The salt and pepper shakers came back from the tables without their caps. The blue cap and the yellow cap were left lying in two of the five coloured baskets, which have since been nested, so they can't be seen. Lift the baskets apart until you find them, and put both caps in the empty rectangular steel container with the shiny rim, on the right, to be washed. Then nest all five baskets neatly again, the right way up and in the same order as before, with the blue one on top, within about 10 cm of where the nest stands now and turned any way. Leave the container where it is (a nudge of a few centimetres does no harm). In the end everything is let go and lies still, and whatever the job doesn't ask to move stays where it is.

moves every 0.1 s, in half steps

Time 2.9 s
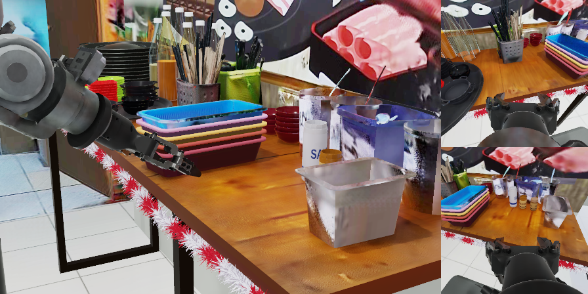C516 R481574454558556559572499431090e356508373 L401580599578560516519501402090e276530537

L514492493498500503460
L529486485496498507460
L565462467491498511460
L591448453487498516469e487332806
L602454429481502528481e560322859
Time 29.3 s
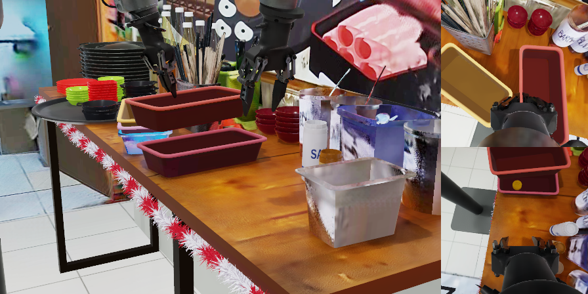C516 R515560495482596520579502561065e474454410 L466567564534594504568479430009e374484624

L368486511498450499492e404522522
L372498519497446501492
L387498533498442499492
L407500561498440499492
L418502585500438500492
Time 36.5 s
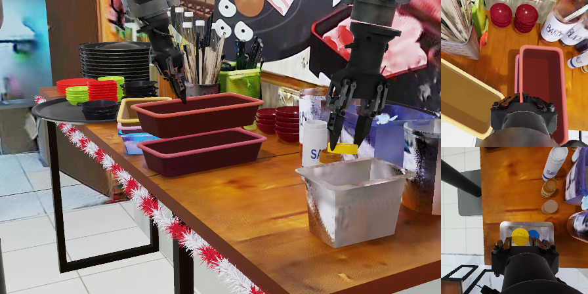C516 R548567459481598502588516545046e480457427 L475572561534594497553478418009e381488622

R538504458 L517538507e513528494
R515500484 L503524502
R506498494e501498513 L502508501
Re501494513
R503496499
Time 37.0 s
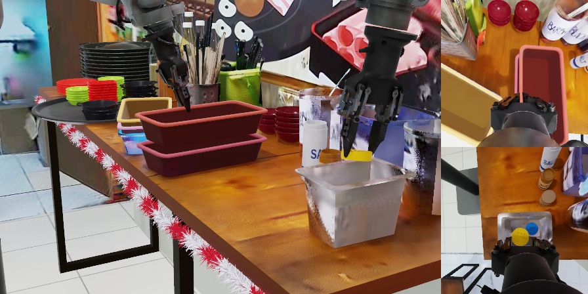C516 R551568455481598502589517543046e481459428 L476576561534594497553478418009e382491621

R502496504
R502496504
R502498501
R502498501
hold
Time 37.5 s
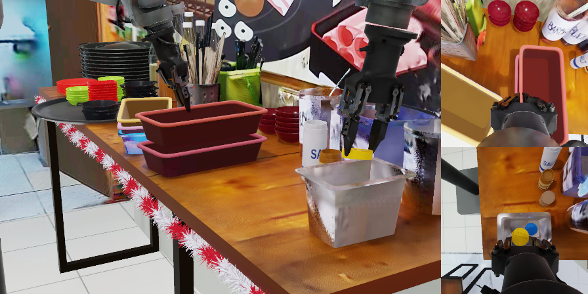C516 R552568456481598502589516544046e482459429 L476576561534594497553478418009e382491621

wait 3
R497520501 L500514500
R493542500 L500530500
R480588501 L497550498
R474622500 L498558496
R470618495 L498548496
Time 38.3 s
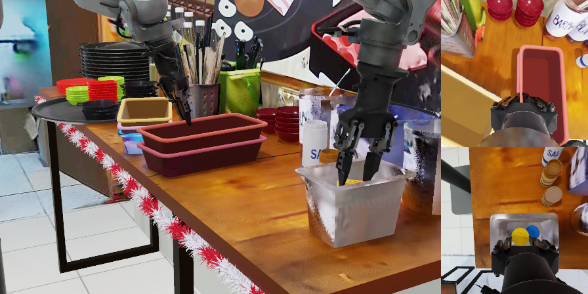C516 R550584457482598503589515544046e483465430 L477586561534594497553478418009e383494621

R474594495497498505490 L498532499e509496497
R483562496 L501514498499500502522e508484498
R490544501 L500504500500500500522
R496522502500500500514 L494480498500500500518
R496510502500500500511 L485460497500500500506
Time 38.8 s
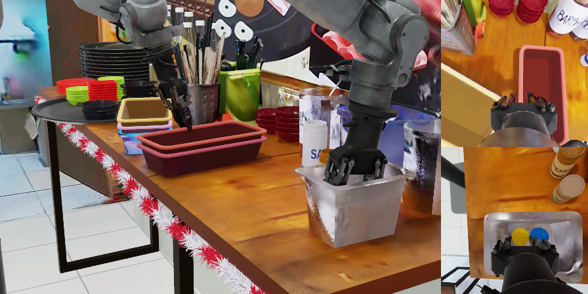C516 R547596456480598501588517544047e485471432 L476588562534594497554478419028e384493620

R502486501500500500508 L467430507500492500500
R504468501 L448416516500484500500
R513428499 L431442536499462497500
R518398498 L415476552499444497500
R527376496 L399500555499438502500
